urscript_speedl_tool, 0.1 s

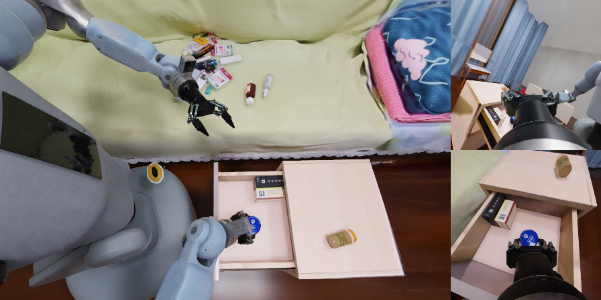R 90 813 54, 47 87 15, 29 1 -96, 65. L -14 509 284, 57 -4 -82, -75 -43 -50, 94. Camera 1082, -1 91 41, 100 1 0

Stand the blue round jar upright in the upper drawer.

speedl(in_tool([-0.004, -0.002, 0.023, 0.00, 0.00, 0.00]), a=5) # right
rq_move(198) # right
speedl(in_tool([0.000, 0.000, 0.000, 0.00, 0.00, 0.00]), a=5) # left
rq_move(23) # left
